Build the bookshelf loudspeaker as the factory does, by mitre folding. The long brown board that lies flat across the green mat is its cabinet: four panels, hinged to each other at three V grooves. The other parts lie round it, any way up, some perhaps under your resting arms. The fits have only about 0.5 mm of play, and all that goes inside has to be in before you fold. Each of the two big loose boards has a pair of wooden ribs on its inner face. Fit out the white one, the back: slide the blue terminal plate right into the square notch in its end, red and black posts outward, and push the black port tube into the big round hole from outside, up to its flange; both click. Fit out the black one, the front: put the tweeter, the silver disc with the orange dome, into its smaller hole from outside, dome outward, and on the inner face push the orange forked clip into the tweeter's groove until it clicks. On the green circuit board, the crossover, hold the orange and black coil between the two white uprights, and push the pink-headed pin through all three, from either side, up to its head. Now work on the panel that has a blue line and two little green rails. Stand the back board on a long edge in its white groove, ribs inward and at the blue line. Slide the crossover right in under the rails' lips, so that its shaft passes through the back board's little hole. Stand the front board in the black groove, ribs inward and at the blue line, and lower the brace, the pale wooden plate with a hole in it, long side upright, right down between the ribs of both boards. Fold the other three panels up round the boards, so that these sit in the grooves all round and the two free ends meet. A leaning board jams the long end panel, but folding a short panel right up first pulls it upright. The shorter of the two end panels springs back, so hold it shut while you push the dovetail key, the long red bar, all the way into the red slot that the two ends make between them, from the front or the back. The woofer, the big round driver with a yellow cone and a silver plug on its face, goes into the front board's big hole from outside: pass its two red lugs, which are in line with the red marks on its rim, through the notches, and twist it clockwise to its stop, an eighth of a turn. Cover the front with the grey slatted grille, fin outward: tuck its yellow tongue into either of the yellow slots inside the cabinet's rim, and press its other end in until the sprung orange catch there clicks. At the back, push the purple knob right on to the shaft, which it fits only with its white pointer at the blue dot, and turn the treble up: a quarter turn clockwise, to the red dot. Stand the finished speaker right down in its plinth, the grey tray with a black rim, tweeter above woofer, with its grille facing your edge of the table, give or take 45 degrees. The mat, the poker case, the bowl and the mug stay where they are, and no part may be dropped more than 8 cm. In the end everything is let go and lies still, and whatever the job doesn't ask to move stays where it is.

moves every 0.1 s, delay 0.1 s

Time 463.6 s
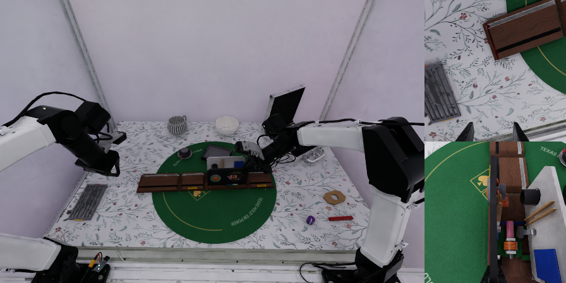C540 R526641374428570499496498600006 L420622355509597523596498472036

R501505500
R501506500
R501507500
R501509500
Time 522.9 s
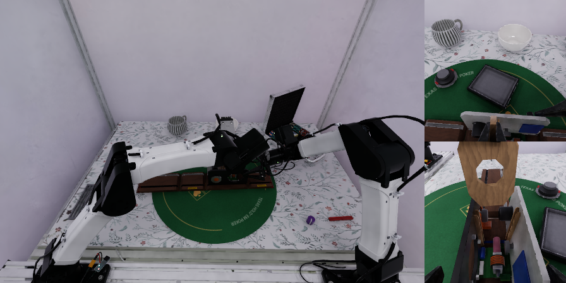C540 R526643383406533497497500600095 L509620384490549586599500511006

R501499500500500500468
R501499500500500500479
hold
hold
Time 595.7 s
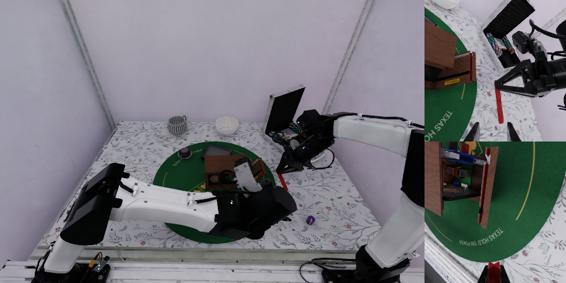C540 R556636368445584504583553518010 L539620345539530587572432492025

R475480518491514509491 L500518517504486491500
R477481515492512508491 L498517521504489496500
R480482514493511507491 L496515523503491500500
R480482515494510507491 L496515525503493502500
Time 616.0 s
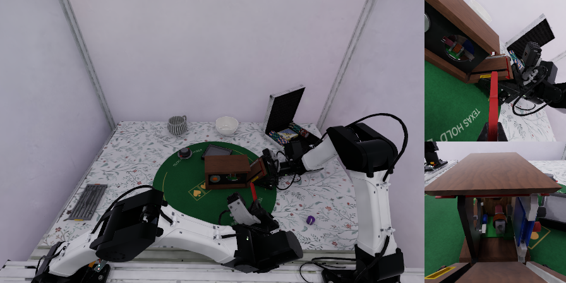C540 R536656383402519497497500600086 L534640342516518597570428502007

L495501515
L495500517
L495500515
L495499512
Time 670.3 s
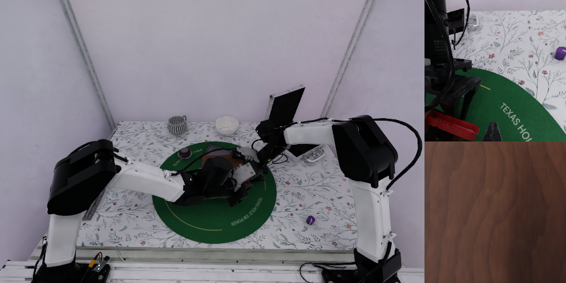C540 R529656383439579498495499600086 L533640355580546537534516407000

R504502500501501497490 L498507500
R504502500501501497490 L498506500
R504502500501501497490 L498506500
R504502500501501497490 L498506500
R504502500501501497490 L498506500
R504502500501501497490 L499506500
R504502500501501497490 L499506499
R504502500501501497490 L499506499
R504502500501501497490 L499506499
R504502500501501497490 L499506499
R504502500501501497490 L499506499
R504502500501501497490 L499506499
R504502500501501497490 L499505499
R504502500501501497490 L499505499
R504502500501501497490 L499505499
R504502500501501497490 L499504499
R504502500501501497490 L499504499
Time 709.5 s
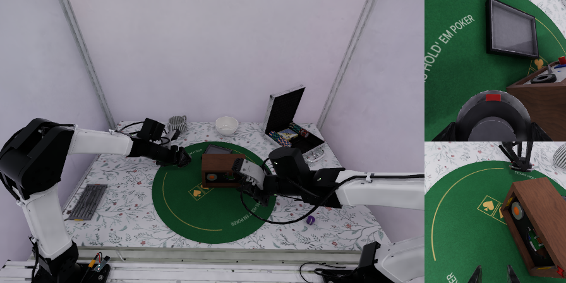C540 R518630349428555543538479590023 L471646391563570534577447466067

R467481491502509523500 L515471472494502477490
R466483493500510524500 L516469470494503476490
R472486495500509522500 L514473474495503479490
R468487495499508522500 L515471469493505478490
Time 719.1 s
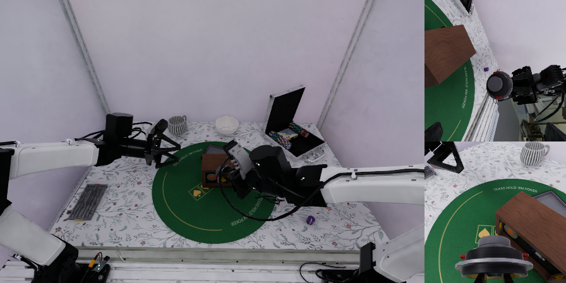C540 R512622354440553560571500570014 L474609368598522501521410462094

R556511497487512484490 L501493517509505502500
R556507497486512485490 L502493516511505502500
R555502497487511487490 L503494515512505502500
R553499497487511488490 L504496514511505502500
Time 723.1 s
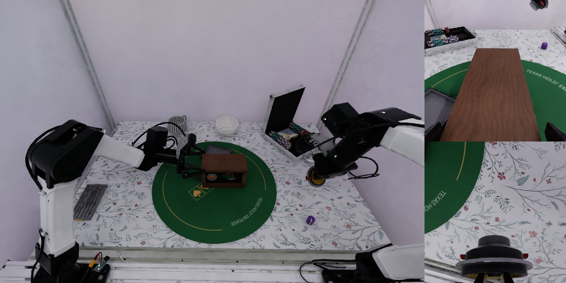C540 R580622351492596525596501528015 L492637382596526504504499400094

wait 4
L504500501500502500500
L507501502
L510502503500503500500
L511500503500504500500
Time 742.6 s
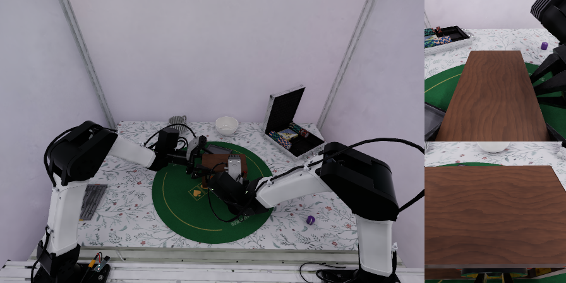C540 R517651373502548588600499498015 L501640383596526500500499400086

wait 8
R501499501502501501490
R500499502503502502490
R501499504503503503490
R503498506503503503490
R503498506503503504490
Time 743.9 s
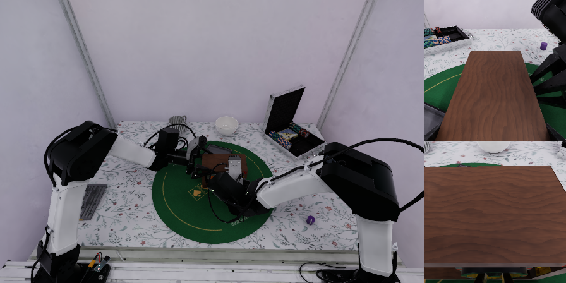C540 R517651373502547588600500498015 L501640382596526499499499400086

R503498506503503505490
R502498505502502505490
R501498504502502505490
R501498504501502503490
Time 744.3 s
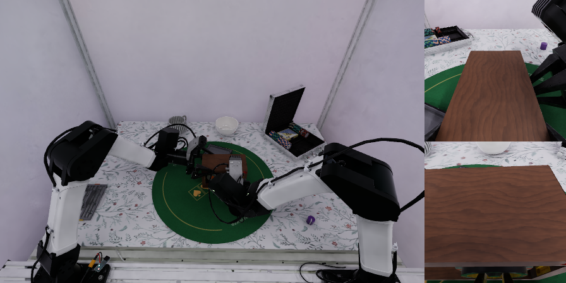C540 R517651373501546589600502498015 L501640382596526499499499400086

R500499505501502500490
R499499504501501498490
R498499503501501497490
R498499503501501496490
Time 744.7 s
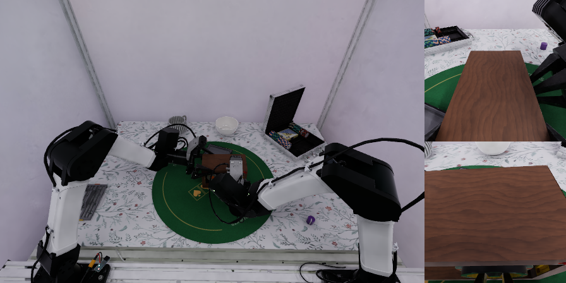C540 R518651372501546589600503498015 L501640382596526499499499400086

R498499503501501495490
R497500504500500494490
R497500505500500494490
R497500507500501497490
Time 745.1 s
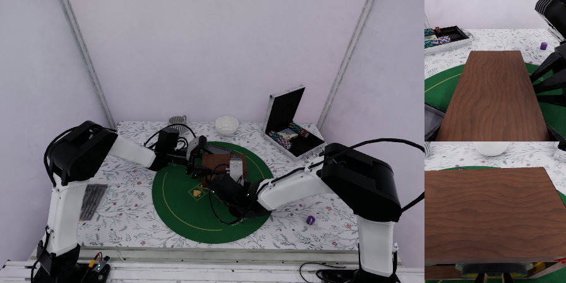C540 R518650372502546589600500497015 L501640382596526499499499400086

R498500509500501499490
R497501509500501501490
R497501509
R497502510
R496502510500500501490
R496502510
R496502510
R496502510
R496502510
R496502510
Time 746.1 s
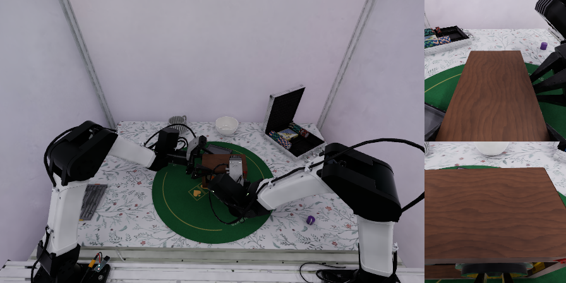C540 R518650372503546589600499497015 L501640383596526500500499400086

R496502509
R496502506
R497502504 L500501498
R497501502 L500501497
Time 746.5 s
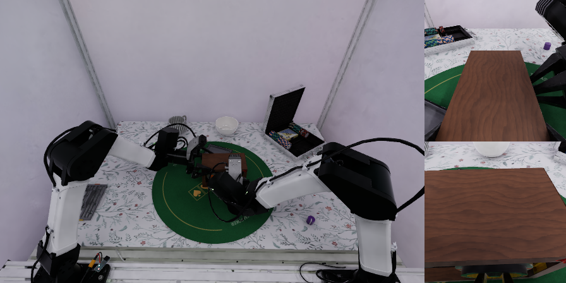C540 R518650374503545589600499497015 L501640384596527502502499400086

R498501502 L500501497
R498501502 L501500497
R498502501 L501500497
R498502501 L500500497
R498501501 L501500497
R498501501 L501500497
R498501501 L501500497
R498501501 L501500497
R498502501 L501500497
R498501501 L500500497
R498501501 L500500497
R498501501 L501500497
R498502501 L501500497
R498501501 L500500497
R498501501 L500500497
R498501501 L500500497
R498501497 L500500497
R498501494500499501490 L500500497
R498501492 L500500498
R498501490 L500500498
R497502487 L500500497
R497502487 L500500498
R497502484 L500501497
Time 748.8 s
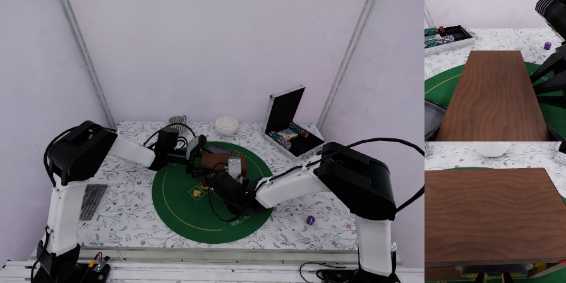C540 R518650374503545589600499497015 L500640384596527501501500400086

R497503482 L500501498
R498503483
R499503485
R500503486
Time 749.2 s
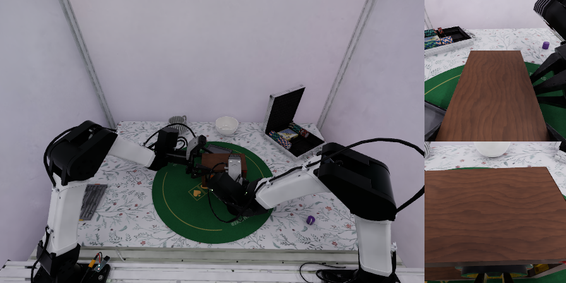C540 R517650373503545589600500497015 L500640383596526500500500400086

R500503487
R500503487
R500503487
R501503488
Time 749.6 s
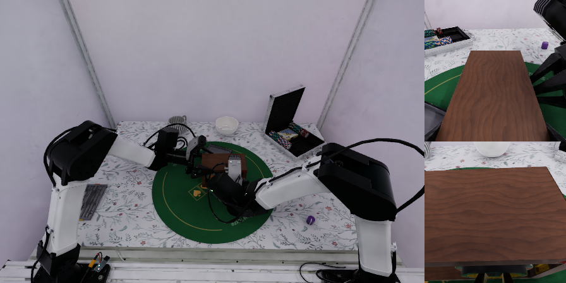C540 R517650372503545589600501497015 L500640382597526499499500400086

R502503490 L501501502498498501490
R503504493 L501501504499497501490
R503503495 L501500505499496501490
R502503496498499498490 L501500506500496501490
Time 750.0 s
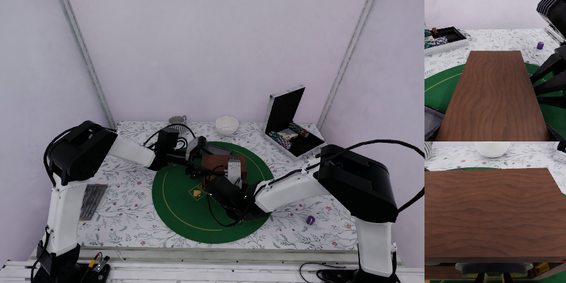C540 R517651371503544590600500496015 L500640382597526497497499400086

R501501497 L501500505500496501490
R500500498 L501500505500496501490
L501500505500496501490
L501500505500496501490
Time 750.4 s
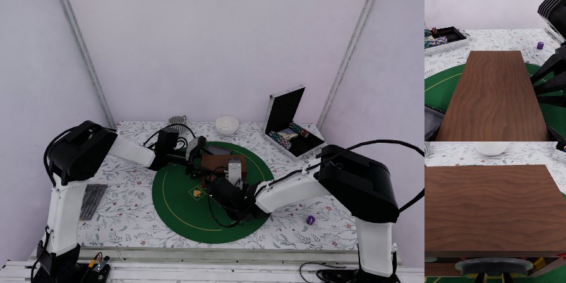C540 R517651370504544590600499496015 L500640382597526497497499400086

L501500505500496501490
R499502499 L500500505500496501490
R498501499 L500500505500497501490
R498501500 L499500505500497501490
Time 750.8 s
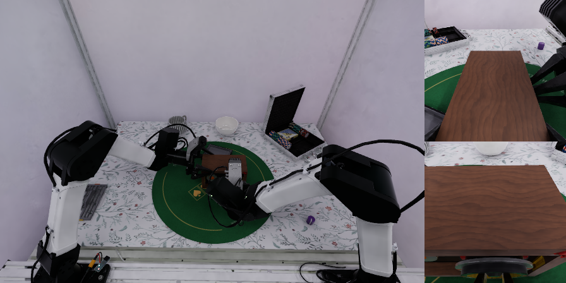C540 R518651370504545589600499496015 L501640382596526498498499400086

R498501500 L499500505
R498501500 L499500505
L499500504
L499500503
L499500503
L499500503
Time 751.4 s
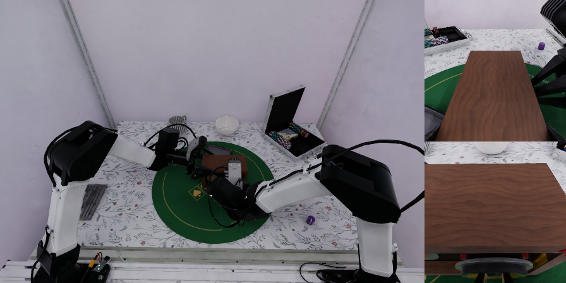C540 R517651370503545589600499497015 L501640382596526498498498400086

L499500503
L498500503
R501499502 L498500503
R503498503500501500490 L499500503
R502498504 L498500503
R502497504499501500490 L499500502
R502497504 L499500502
R502496505 L499500502
R502495505 L499500502
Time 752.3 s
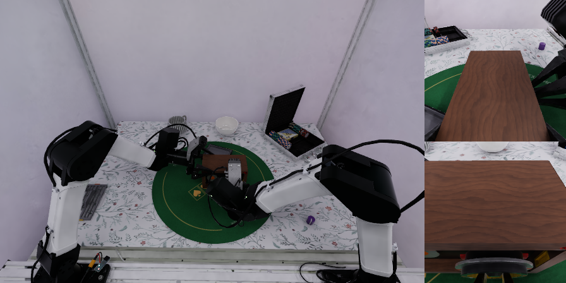C540 R518652370503546588600498498015 L501640382596526498499498400086

R501494506 L499500502
R501494505
R501494505
R500493505
R500494505
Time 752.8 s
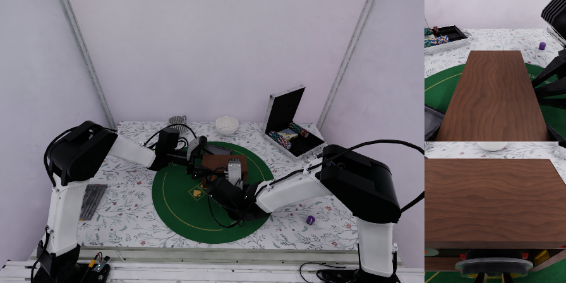C540 R517651370503547588600498498015 L501640382596527498499498400086

R500496504
R501499502
hold
hold
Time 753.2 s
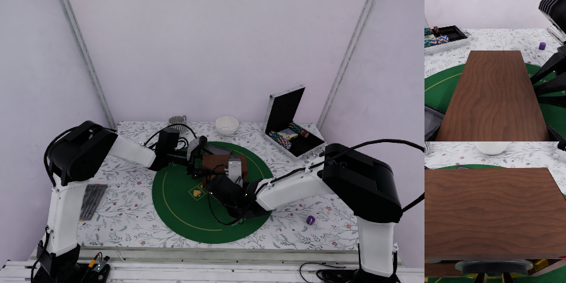C540 R517650371503546589600499497015 L501640382596527498499498400086

hold
R500501501
hold
R501501502
R500502503
R500502503
R499502503
R499501503
R499501504
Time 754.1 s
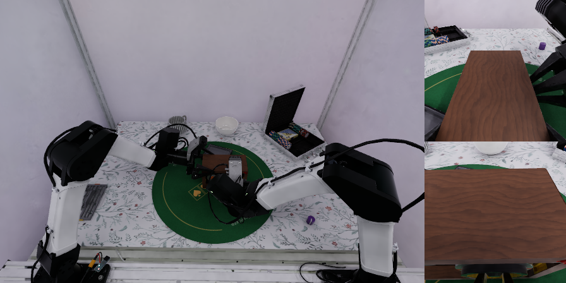C540 R518650371503547588600499497015 L501640382596527498499498400086

R499501504
R499501503
R499501503
R499501503
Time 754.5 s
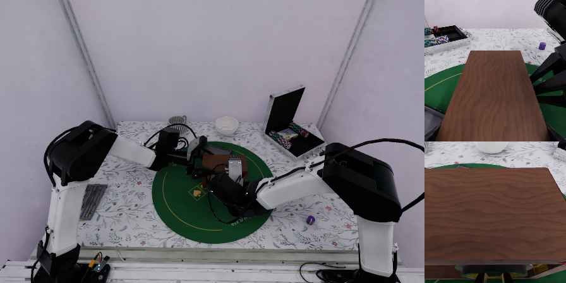C540 R518650372503547588600499497015 L501640382596527498499498400086

R499500503
R499500503
R499500503
R499500503
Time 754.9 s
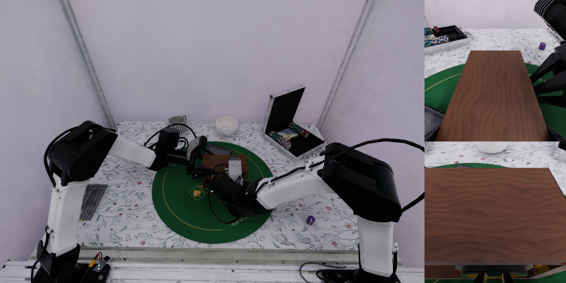C540 R518650372503547588600498498015 L501640382596527499499498400086

R499500502
R499500502
hold
hold
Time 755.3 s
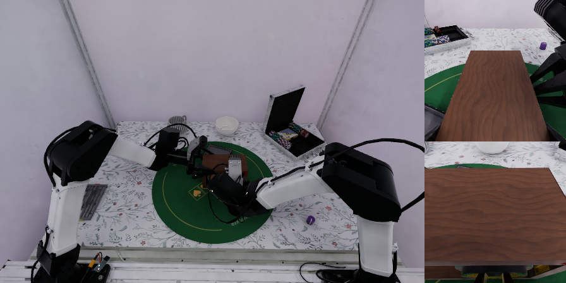C540 R518650372503547588600499498015 L501640382596527499499498400086

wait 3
R500500500
hold
R500501499
hold
R500501500
R500502500
R500502501
R500501501
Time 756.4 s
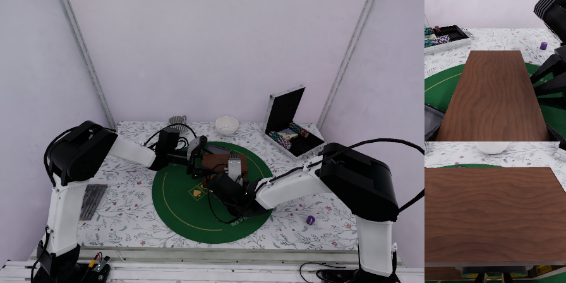C540 R518651372503546589600499497015 L501640382596527499500499400086

hold
hold
hold
R500500498
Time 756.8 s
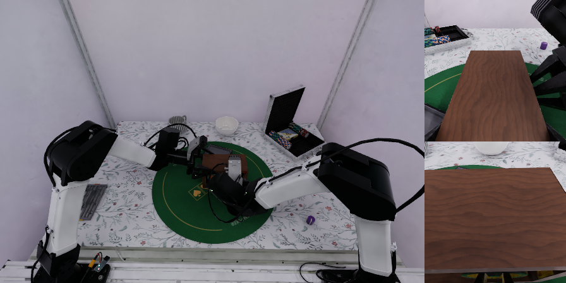C540 R518651373503546589600499496015 L501640382596527499500499400086

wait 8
R501501500
R501501502
R501501503
R500501503
R500501504
R500501506
R500501506
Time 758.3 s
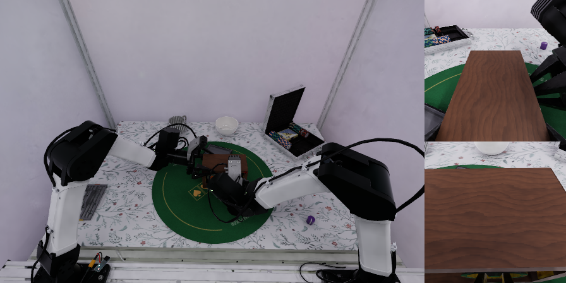C540 R518651373503546589600498497015 L501640382596527499500499400086

R500501507
R500501507
R500501506
R500501506
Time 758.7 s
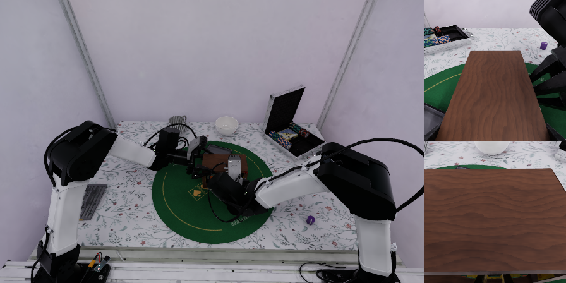C540 R518651374503546589600498497015 L501640382596527499500499400086

R500501505
R500501505
R500501503
R499501502
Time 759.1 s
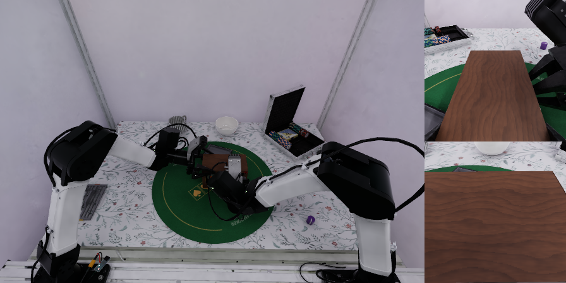C540 R518651375503547588600498498015 L501640382596527499500499400086

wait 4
R501499502501501508490
R502497503501501515490
R502497503501501522490
R502497501501501526490
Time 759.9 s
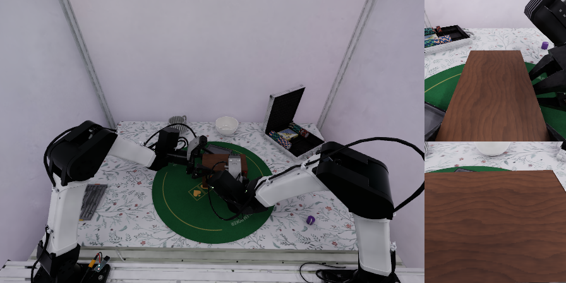C540 R517651375502546589600502497015 L501640383596527500500499400086

R502497500500501529490 L501500497
R502497500500501530490 L501500497
R502497500499501533490 L501500497
R502497500499501533490 L501500497
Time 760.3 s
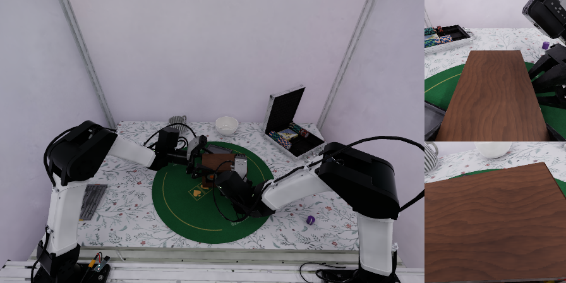C540 R517651376492544590597523498014 L501640383596527500501499400086

R503497500499501533490 L501500498
R503497500499501533490 L501500498
R503497500499501533490
R503497500499500532490
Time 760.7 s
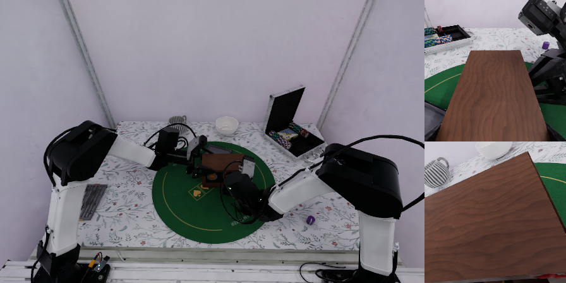C540 R517651376481540590589546498014 L501640383596527500501499400086

R503497499499500527490
R503497499499501522490
R503497499500501518490
R503497499500501515490
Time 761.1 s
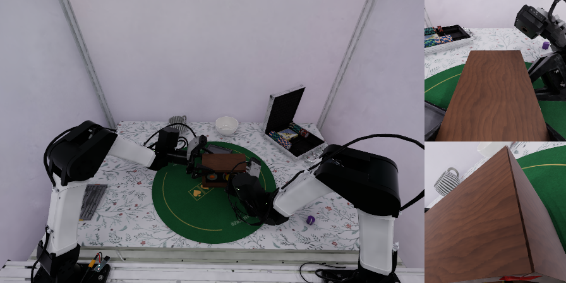C540 R517651376474536589578562498014 L501640383596527500501499400086

R503497499500500515490
R503497499500500515490
R503497499500500516490
R503497499500500515490
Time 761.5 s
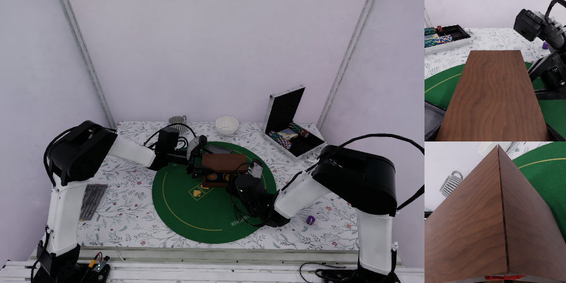C540 R517651376471534589573569498014 L501640383596527500501499400086

R503497499500500515490
R503497499500500515490
R504498499499500513490
R503497499499500511490
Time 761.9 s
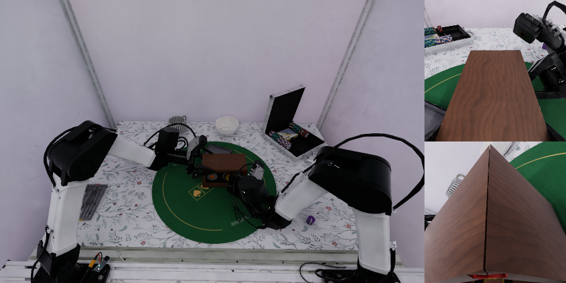C540 R517651376469531590568573498014 L501640383596527500501499400086

R500500500500500500490
hold
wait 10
R500500500500500500514
R500500500500500500508
